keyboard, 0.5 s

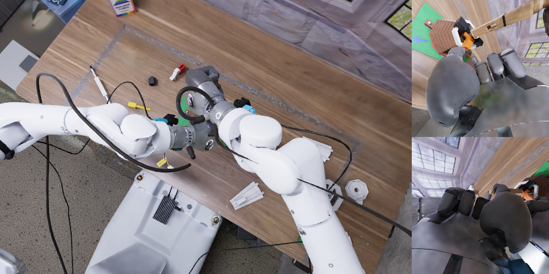R 16 630 288, 36 64 68, 87 4 -50, 12, tips -32 -156 233, -32 -175 235, -13 -152 139, 9 -147 136, 26 -157 126. L 9 754 220, 9 71 70, 99 0 -13, 25, tips -35 141 237, -34 174 236, -12 143 142, 9 141 144, 23 151 131. Camera 956, 0 97 23, 100 0 0

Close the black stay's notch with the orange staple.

R> z15 thumb -3 5 2 index -2 -5 2 L> r1 s1 z2
